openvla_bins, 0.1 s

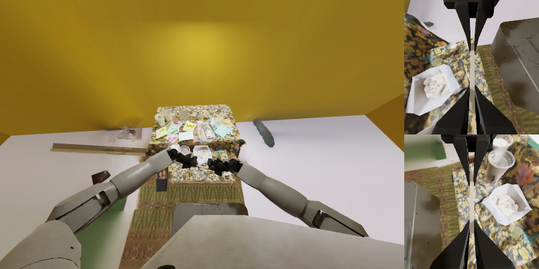R 55 241 809, -66 28 69, 20 -83 53, 8. L -45 227 824, 71 49 50, -20 83 -53, 8. Base. Camera 969, 0 -54 -84

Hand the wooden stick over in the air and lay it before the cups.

128 128 128 128 128 128 63 128 128 128 128 128 128 9 128 128 128
